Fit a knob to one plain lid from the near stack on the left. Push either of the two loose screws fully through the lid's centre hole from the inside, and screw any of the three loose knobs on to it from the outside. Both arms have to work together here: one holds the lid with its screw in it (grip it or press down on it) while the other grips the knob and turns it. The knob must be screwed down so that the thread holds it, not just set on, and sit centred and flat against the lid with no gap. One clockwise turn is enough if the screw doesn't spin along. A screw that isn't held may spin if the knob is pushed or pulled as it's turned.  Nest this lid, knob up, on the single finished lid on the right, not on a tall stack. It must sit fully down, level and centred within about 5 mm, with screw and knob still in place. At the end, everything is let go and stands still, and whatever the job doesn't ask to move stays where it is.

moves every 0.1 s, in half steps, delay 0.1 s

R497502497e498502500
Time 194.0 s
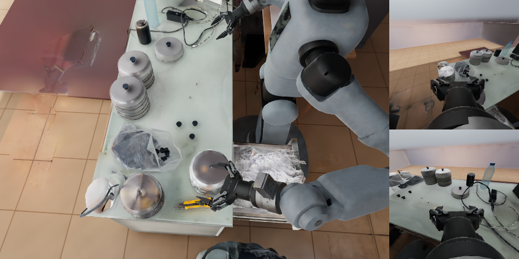C563 R520738501422559480479506598102e665693487 L503693301426558534542500591102e647664299

R487506487501496504500e492512500
R471510472504492507500e484524500
R457514454505488511500e473536498
R443514435505482515500e465546498
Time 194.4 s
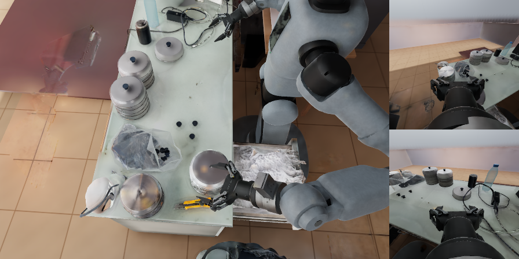C563 R516739498421557478475503597102e663696487 L503693301426558534542500591102e647664299

R432514415506476519500e454554498
R423508390507472523500e444560496
R417502367510468526500e436564496
R414494343513460530500e425566496
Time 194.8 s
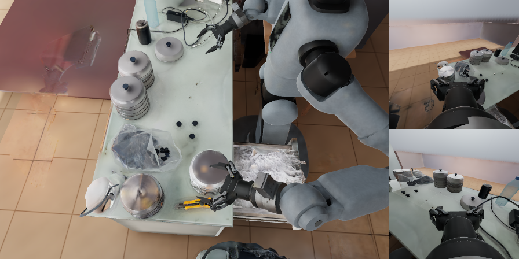C563 R502741480418547468459491591102e653707487 L503693301426558534542500591102e647664299

R419484319516454533500e416566498
R429472299518450537500e409562497
R448462282521446540500e403556499
R468456271524442544500e397552498
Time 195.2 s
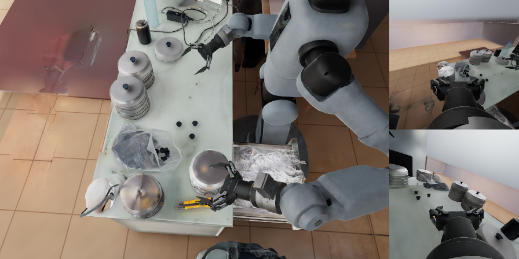C563 R486737443422533447437466570102e636719486 L503693301426558534542500591102e647664299

R492456266526440545500e393544499
R517460269529438549500e391538499
R540468280532438550500e391530499
R560480298534438550500e391522499
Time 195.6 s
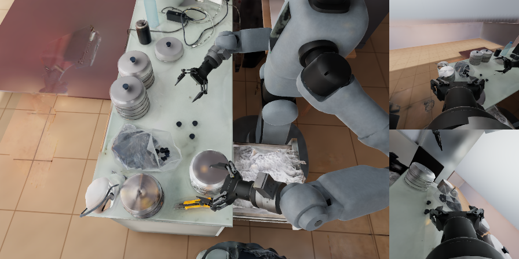C563 R486729397441524423433432530102e615727486 L503693301426558534542500591102e647664299

R575492322534440550500e396514500
R583508349533444548500e404508501
R585522375532448544500e412502499
R579530401531454540500e420498499
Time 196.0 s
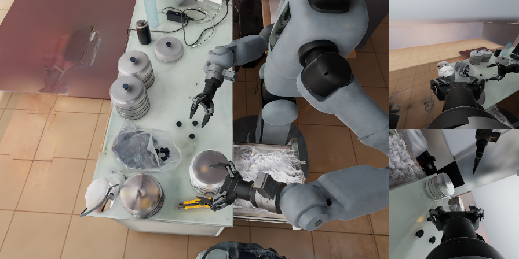C563 R502729363466529410459410487102e596730486 L503693301426558534542500591102e647664299

R568536428528460535500e432496499
R556534449522468528500e447494499
R540528467517478521500e461496500
R525518482511486512500e478496501
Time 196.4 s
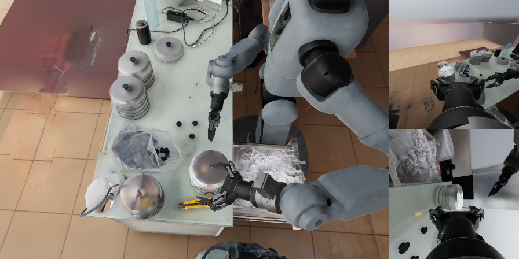C563 R514736349482539410487408463102e584730486 L503693301426558534542500591102e647664299

R511508494503494503500e490498500
hold
hold
hold
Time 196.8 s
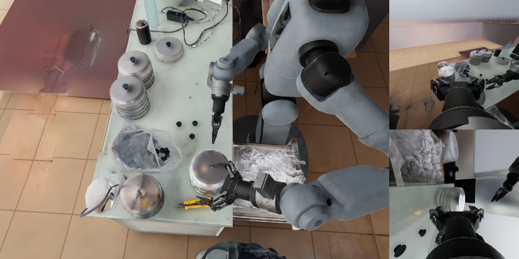C563 R517737347484541410492409460102e581729486 L503693301426558534542500591102e647664299

hold
R500504490500500500460
R499508484500500500460
R499506484500500500460e467492509
